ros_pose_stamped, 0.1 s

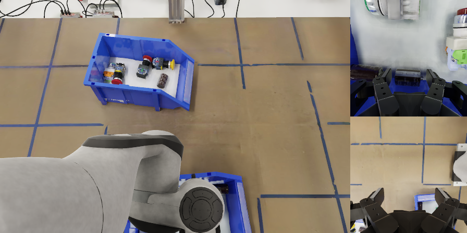R 325 -375 385, -3 0 -100, -100 0 3, 85. L 240 -51 53, 19 -3 -98, -9 99 -5, 60. Camera 155 -1 794, 40 0 -92, -1 -100 0
right_pose: {position: {x: 0.3253, y: -0.3746, z: 0.3852}, orientation: {x: 0.708, y: -0.706, z: -0.010, w: 0.010}}
right_gripper: {position: 0.0849}
left_pose: {position: {x: 0.2398, y: -0.0509, z: 0.0534}, orientation: {x: -0.049, y: 0.994, z: -0.019, w: 0.096}}
left_gripper: {position: 0.0596}

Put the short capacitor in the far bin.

left_pose: {position: {x: 0.2397, y: -0.0487, z: 0.0546}, orientation: {x: -0.049, y: 0.994, z: -0.018, w: 0.097}}
left_gripper: {position: 0.0594}
